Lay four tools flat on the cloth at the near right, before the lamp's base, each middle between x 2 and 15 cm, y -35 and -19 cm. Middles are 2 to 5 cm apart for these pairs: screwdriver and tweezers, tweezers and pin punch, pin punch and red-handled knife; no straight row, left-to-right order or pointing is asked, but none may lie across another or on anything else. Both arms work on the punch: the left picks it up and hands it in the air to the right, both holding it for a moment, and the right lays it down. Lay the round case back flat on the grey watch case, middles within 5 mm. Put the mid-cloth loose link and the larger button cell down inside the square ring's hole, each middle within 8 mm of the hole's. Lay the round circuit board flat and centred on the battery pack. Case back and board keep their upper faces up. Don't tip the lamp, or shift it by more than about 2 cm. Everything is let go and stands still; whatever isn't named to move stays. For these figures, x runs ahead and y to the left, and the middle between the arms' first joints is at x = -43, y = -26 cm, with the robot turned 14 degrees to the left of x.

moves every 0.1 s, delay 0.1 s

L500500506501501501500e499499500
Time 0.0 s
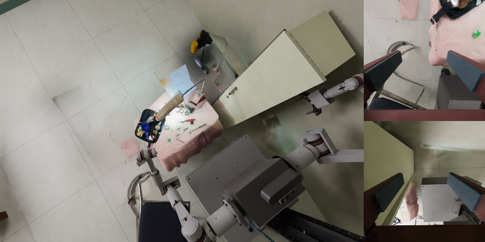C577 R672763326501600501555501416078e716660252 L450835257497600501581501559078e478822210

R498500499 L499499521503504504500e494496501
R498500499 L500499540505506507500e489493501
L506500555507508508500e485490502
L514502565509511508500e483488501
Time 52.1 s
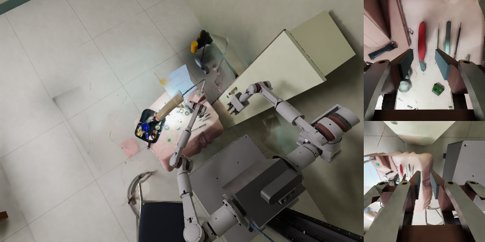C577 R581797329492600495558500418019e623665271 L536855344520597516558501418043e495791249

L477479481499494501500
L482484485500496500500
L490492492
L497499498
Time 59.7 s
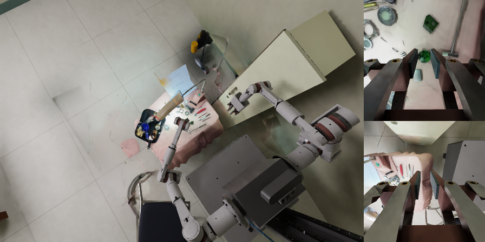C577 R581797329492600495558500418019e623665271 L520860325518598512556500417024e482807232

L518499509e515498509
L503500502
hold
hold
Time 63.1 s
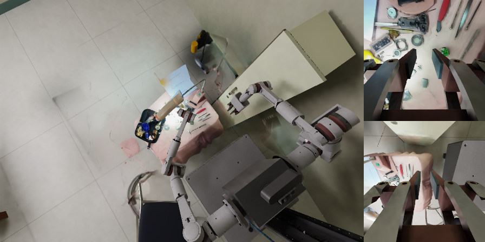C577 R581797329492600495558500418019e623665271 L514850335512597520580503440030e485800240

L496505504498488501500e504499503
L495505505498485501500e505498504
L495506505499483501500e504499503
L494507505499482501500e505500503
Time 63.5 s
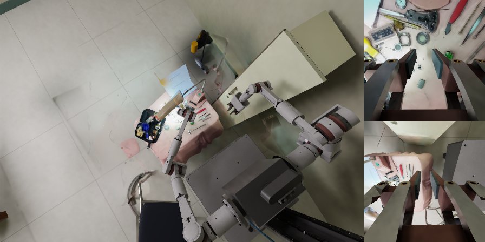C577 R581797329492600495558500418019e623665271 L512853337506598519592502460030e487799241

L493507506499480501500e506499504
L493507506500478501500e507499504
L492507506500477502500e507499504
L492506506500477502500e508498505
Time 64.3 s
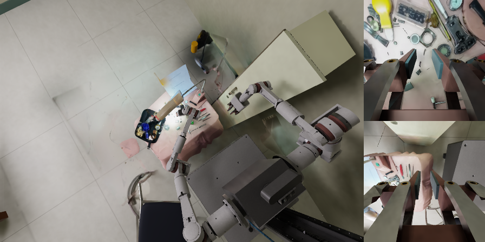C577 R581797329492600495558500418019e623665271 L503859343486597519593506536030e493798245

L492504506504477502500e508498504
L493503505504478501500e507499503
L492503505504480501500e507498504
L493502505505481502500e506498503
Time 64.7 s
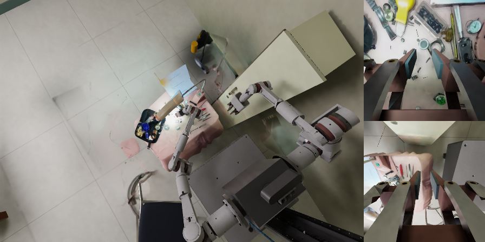C577 R581797329492600495558500418019e623665271 L500860345479596519578505562030e496797246

L494501504505482502500e506498503
L494501504504484502500e506498503
L495501504504487501500e506498503
L496500503504489501500e504499502
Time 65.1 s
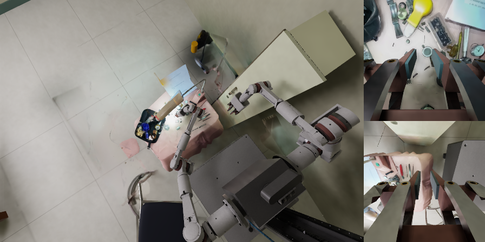C577 R581797329492600495558500418019e623665271 L497860346471594519560502580030e498797247

L497501502503491501500e503499502
L498501502502494501500e503499502
L499500501501497500500e502499501
Le501500500
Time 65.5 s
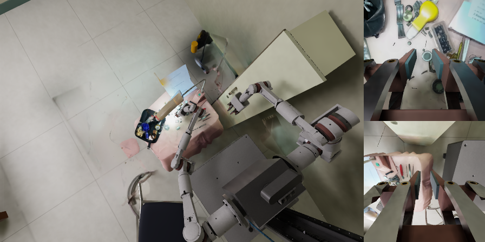C577 R581797329492600495558500418019e623665271 L496861347468593519552500586030e499796248

hold
hold
hold
hold
L500501500500500500471
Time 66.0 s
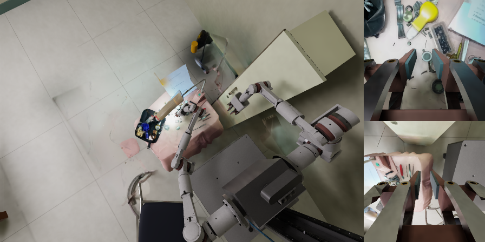C577 R581797329492600495558500418019e623665271 L496861347468593519551500586024e499796248

L500502500500500501471
L500502500500500501483
L500502500
L500502500
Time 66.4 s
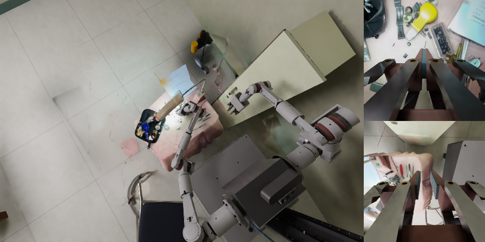C577 R581797329492600495558500418019e623665271 L496861348468593519551500586000e500796248

L501503500
L500503500
hold
L500502500
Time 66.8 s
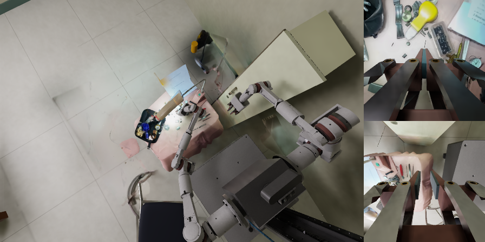C577 R581797329492600495558500418019e623665271 L496861348468593520551500586000e500797248

L500503500
hold
L500502500
L500502500
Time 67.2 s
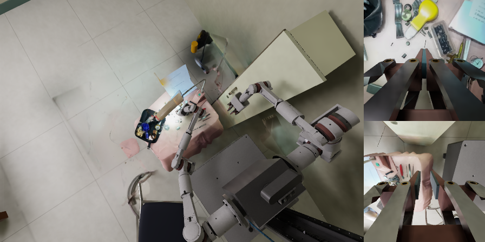C577 R581797329492600495558500418019e623665271 L496862348468593519551500586000e500797248

L500502500
L500502500
L500502500
L500502500
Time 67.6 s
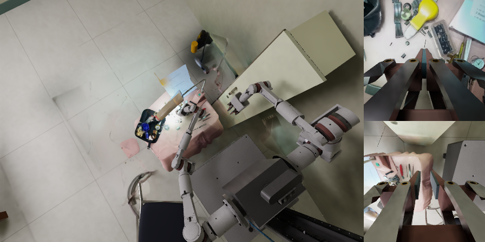C577 R581797329492600495558500418019e623665271 L495863348467592520551500586000e500797247

L500500500
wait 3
L500501496
L500501491
L500501489
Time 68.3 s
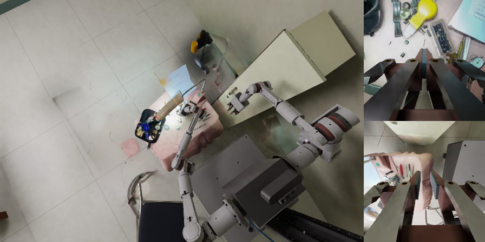C577 R581797329492600495558500418019e623665271 L496863347468592520552499586000e499799246

L499501490
L499501490
L499501490
L500501494
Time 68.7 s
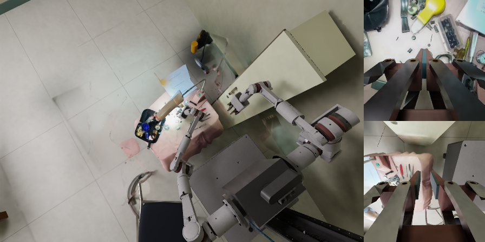C577 R581797329492600495558500418019e623665271 L496863342468592521552499586000e497802243

L500500494
L500500493e502509494
L500501494e503509494
L501494496
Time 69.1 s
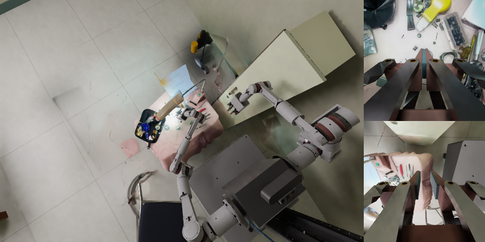C577 R581797329492600495558500418019e623665271 L496863340467592520551499586000e497804242

L501486499
L499484501500500500527
L500484501500500500527
L500491501500500500521
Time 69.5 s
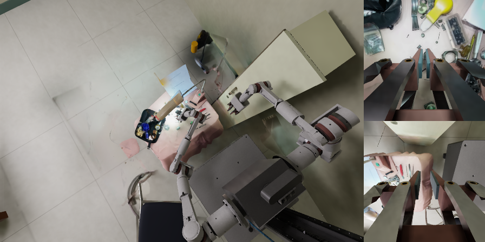C577 R581797329492600495558500418019e623665271 L496859338467593519551500586022e497804242

L500498501501501500505
hold
hold
hold
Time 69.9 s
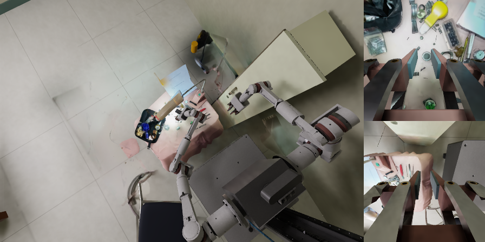C577 R581797329492600495558500418019e623665271 L496857339468592520551499586026e496803243

hold
L500502501498499498500e499494504
L499508503495498493500e495483510
L497509505494497490500e491476513
L497504505496497492500e493479510
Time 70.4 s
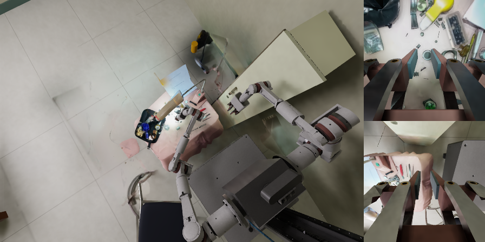C577 R581797329492600495558500418019e623665271 L496861339476596513549500587026e495799244

L497500503499498497500e497491504
hold
hold
hold
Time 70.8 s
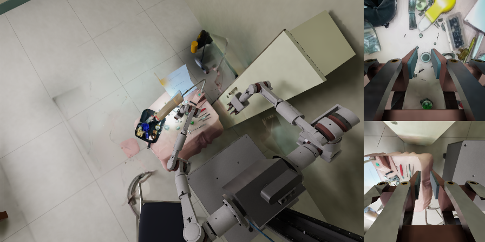C577 R581797329492600495558500418019e623665271 L495861340479597512548500588026e493795246

hold
L501501500500500500507
L501502500500500500507
L501502500500500500505
L501502499
L501502499
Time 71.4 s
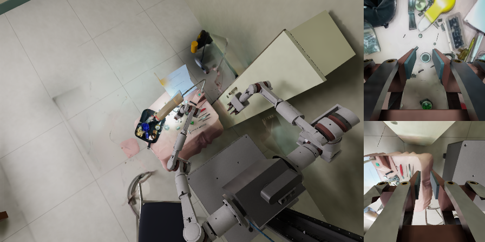C577 R581797329492600495558500418019e623665271 L496861340479597512548500588031e494795246

L500503500
L501503500
L501502500
L501503500
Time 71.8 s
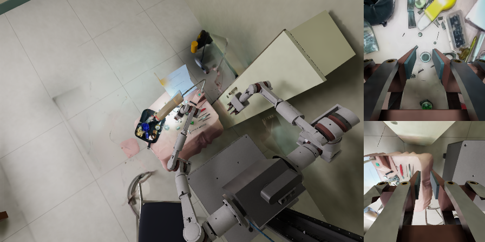C577 R581797329492600495558500418019e623665271 L496862340479597512548499588031e494796246

L501503500
L501502500
L501502499
L501503499
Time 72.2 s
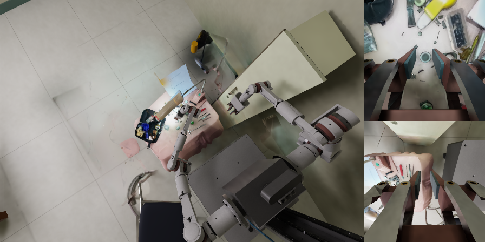C577 R581797329492600495558500418019e623665271 L496863340479597512548500588031e494796246

L500502500
L500502500
L501502500
L501502500
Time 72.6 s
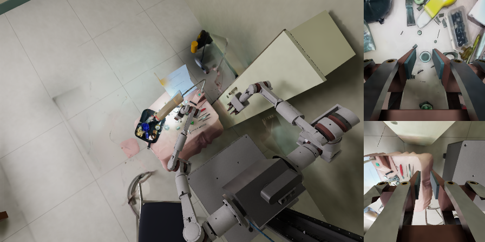C577 R581797329492600495558500418019e623665271 L496864340479597512548499588031e494796246

L500502500
L500503500
hold
L500500500
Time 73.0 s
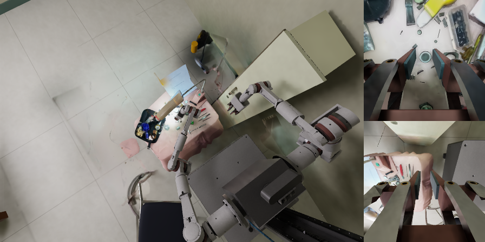C577 R581797329492600495558500418019e623665271 L496864340479597512548500588032e494797246

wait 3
L500501500500500500495
L500500500500500500495
L500500500500500500495
L500501500500500500490
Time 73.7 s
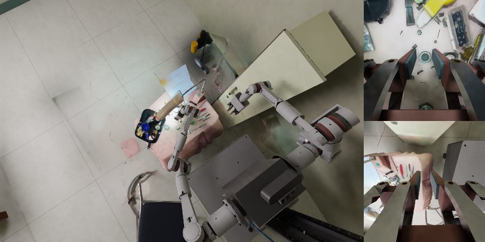C577 R581797329492600495558500418019e623665271 L496864340479597512548500588028e494797246

L500500500500500500495
L500500500500500500490
L501501500500500500490
L501500500500500500490
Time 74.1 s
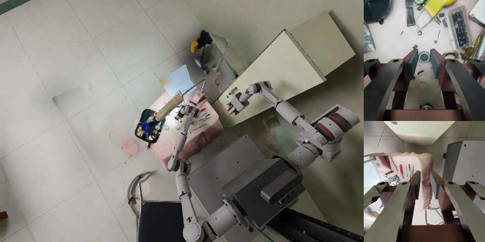C577 R581797329492600495558500418019e623665271 L496864340478597512548500588022e494796246

L500500501500500500490
L500501500500500500495
L500501500500500500495
L501492500500500500495
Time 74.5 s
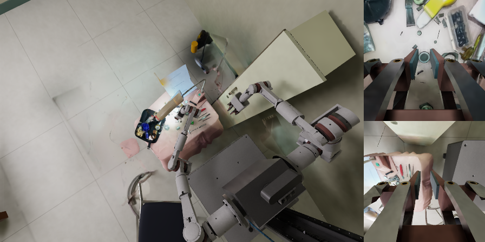C577 R581797329492600495558500418019e623665271 L496864340478597512548500588022e494796246

L502484500500500500505
L507486502500507500500
L512489504501513499500
L507495502501507500500
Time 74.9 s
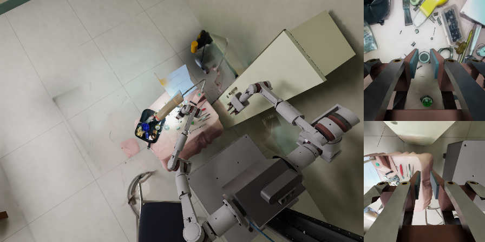C577 R581797329492600495558500418019e623665271 L500859341481597514557499582022e494796246

hold
hold
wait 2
L517501504499505500500e510500504
L549502510499513500500e528500509
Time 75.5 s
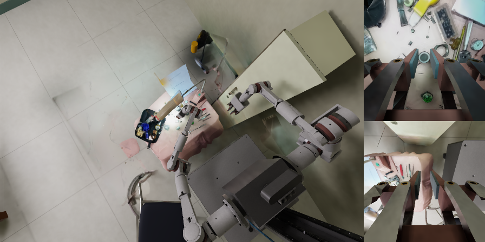C577 R581797329492600495558500418019e623665271 L501859341480597514560501580022e496796247

L556500511500513499500e531501509
L529500505500506499500e515501504
L506500501
hold
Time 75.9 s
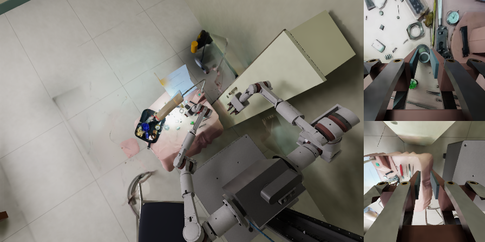C577 R581797329492600495558500418019e623665271 L517859345483597517569499572022e503795249

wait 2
L497502501
L495503503
L494503503
L494503503
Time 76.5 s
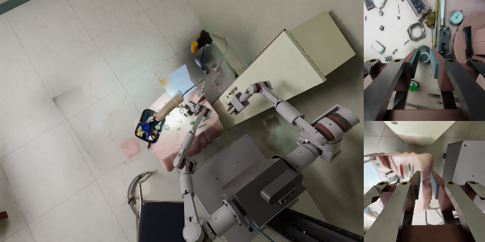C577 R581797329492600495558500418019e623665271 L515861345483597517569500572022e503795249

L497503502
L499504500
L499503500
hold
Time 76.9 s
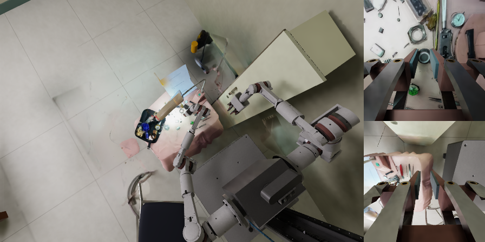C577 R581797329492600495558500418019e623665271 L514862346483597517569500572022e502795249

L500500500501500501514
L500500500501500501510
L501500500500500500506
hold
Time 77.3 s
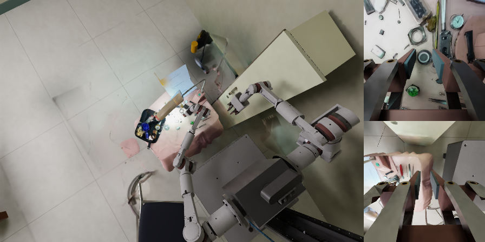C577 R581797329492600495558500418019e623665271 L513861346482597517569500572031e502795249

hold
hold
L498492499501503500495
L496483499501505501495
L495488499501504501491
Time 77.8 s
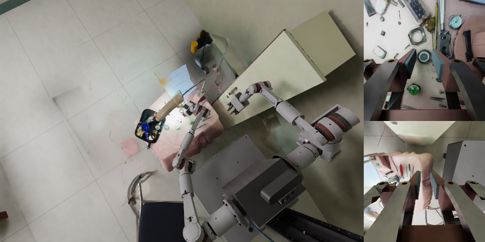C577 R581797329492600495558500418019e623665271 L513858345483597519572499569026e500796248

L497496500501503500494
L497499500501503500500
L498499499
L497499499500502501500
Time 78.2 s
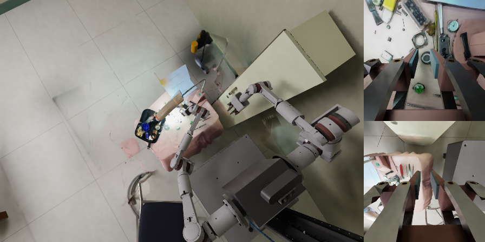C577 R581797329492600495558500418019e623665271 L512856346483596521574499567022e498796248

L498499500500503501500
L498499500
L498499499501502500500
L498499499501503500500e500507496
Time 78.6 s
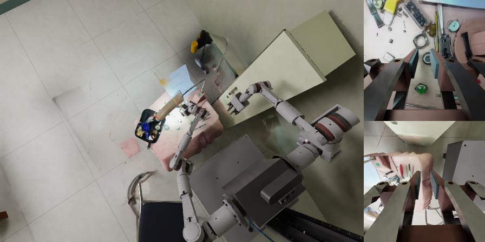C577 R581797329492600495558500418019e623665271 L510856345483596523577499563022e497797247

L498500499500502501500e501506497
L499500499500502500500
L499499500501503500500
L498499500
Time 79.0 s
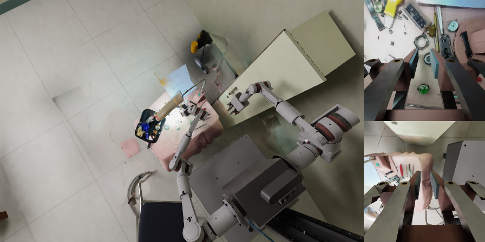C577 R581797329492600495558500418019e623665271 L510855345483596524579499561022e496798246

hold
hold
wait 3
L497501499501503500500e497504496
L487505497502508500500e490512488
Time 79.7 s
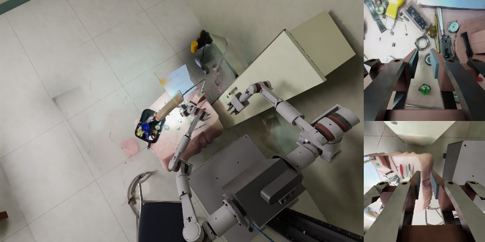C577 R581797329492600495558500418019e623665271 L509855345484596525581498559022e494800243

L475509494502513501500e483519479
L466509491503516502500e479523473
L463509489504515502500e478524469
L466507489504513503500e481520472
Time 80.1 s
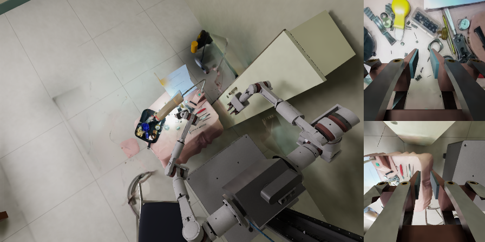C577 R581797329492600495558500418019e623665271 L496859342488594533592498538022e488807235

L477504492503508503500e488513481
L491502496e496505493
hold
hold
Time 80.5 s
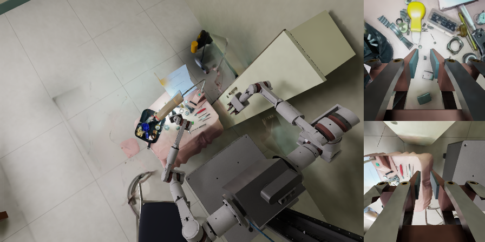C577 R581797329492600495558500418019e623665271 L490860340488592536595500532022e483812229

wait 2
L501500500500500500495
L500502500500500500495
L500502499500500499495
L500502499
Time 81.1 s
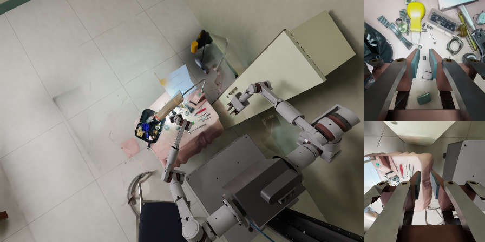C577 R581797329492600495558500418019e623665271 L490860340488592536595500532018e484812229

L500503499
L500503499
L500503499
L500502499
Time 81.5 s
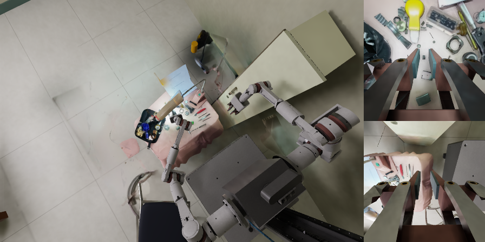C577 R581797329492600495558500418019e623665271 L491861340489592536595499531017e484812228

L500502499
L500502499
L500502499
L500502500
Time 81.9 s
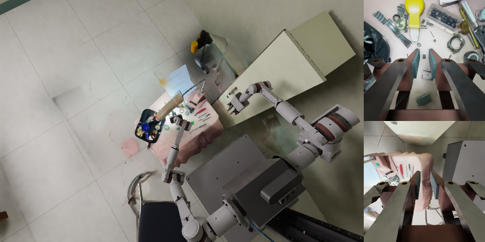C577 R581797329492600495558500418019e623665271 L491862339489593536595499531017e484813228

L500503499
L500503499
L500502500e497497501
L500502500
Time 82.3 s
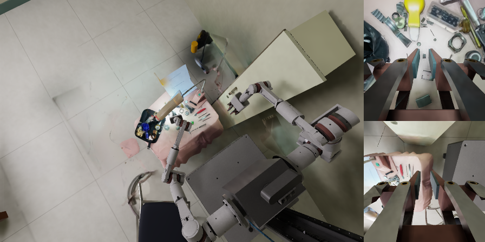C577 R581797329492600495558500418019e623665271 L491863339489592536595499531017e483813227

hold
L500502500
L500502500
L500502499
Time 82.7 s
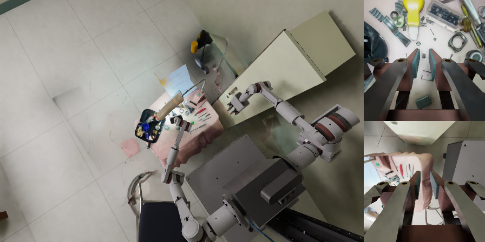C577 R581797329492600495558500418019e623665271 L491863339489592537595499531017e483813227

L500502500
L500502500
L500500500
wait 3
L500501500
hold
L500501500500500500495
L500501500500500500495
L500500500500500500495
L500500500500500500495
